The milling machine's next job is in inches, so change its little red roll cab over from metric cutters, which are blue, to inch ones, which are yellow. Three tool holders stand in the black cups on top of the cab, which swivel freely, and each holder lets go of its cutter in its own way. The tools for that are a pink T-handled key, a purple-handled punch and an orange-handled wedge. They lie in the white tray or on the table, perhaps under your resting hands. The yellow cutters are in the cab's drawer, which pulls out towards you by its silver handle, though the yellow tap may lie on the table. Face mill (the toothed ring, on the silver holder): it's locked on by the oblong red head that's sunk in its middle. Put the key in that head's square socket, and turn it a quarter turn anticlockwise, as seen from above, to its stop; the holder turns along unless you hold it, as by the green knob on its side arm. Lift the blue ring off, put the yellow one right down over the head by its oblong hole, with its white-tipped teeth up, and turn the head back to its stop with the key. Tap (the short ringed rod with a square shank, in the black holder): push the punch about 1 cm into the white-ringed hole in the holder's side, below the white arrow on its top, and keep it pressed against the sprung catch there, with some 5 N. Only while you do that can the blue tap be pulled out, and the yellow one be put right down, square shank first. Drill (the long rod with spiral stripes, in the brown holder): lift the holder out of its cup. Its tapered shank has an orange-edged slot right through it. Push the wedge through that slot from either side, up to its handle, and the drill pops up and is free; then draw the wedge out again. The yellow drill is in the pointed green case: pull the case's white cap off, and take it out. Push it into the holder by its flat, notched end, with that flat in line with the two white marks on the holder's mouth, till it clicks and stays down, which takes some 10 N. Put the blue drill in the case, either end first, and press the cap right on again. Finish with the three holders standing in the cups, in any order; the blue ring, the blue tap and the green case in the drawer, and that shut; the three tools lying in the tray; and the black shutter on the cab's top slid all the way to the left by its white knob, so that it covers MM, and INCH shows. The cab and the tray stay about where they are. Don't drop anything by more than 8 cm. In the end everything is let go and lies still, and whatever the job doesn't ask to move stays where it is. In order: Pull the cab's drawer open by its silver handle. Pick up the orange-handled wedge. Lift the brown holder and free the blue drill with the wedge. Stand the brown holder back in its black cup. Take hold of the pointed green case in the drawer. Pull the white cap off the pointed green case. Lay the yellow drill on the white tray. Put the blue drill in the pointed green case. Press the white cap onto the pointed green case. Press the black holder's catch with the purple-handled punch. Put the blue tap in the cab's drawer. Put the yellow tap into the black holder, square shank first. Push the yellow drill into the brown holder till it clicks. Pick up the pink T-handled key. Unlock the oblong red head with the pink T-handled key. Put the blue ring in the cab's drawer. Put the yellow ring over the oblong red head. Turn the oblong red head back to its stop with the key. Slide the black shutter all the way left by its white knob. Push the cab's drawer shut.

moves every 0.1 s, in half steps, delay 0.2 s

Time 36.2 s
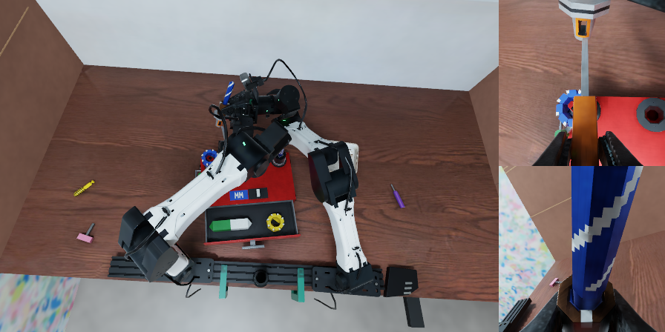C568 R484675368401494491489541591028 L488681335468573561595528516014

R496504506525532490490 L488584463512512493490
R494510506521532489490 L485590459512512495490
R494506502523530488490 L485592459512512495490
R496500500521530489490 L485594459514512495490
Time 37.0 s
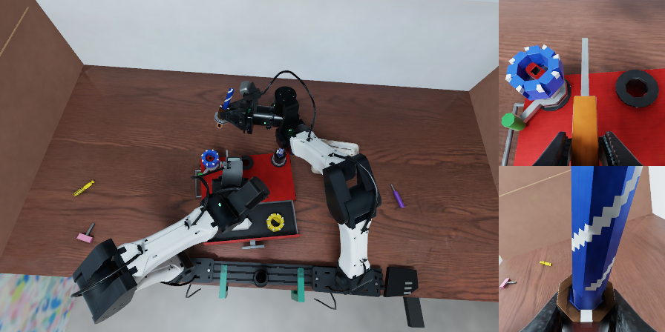C568 R485678366403508521523528593028 L488704324491560580600505507014

R508514493513532485490 L484560477508504499490
R513520489513538483490 L491538489510502495490
R519526481511542483490 L491530491506500498490
R523524478511544483490 L485530489
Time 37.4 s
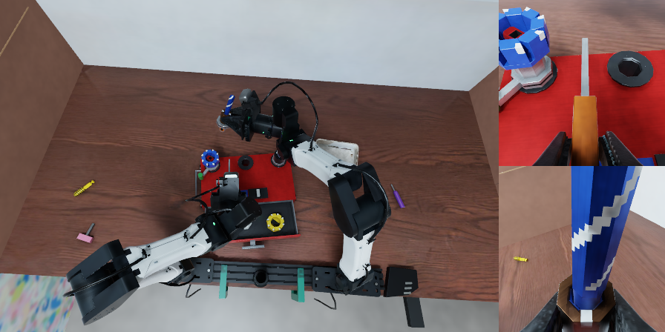C568 R487681363409516538541521589028 L489712321499552585600496503014

R529530478509546483490 L485526491496500506490
R533534478509548483490 L486526493496500506490
R536538476509548483490 L488526493496500506490
R540542473509548483490 L489522493496500506490
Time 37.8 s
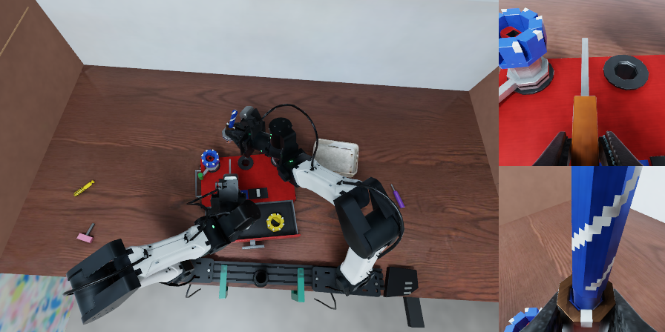C568 R491688356421525556561514578028 L489713320499551586600496503014

R544550473509548481490 L494514496
R543550477509544481490 L496508498
R537542486507538486490 L498504498
R532534494505530488490
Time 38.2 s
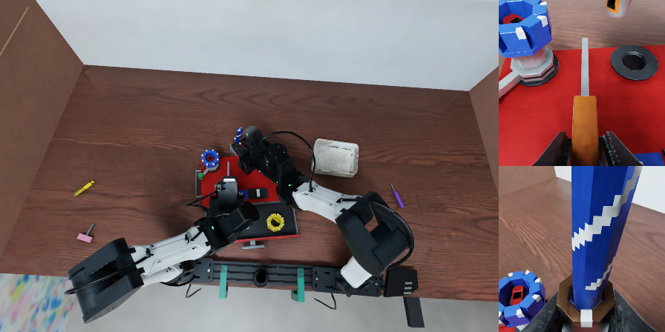C568 R497697348438531572577505564028 L487715320498552585600498504014

R526526498505524492490
R518520499506518494490
R512520497506514496490
R506520496504512496490
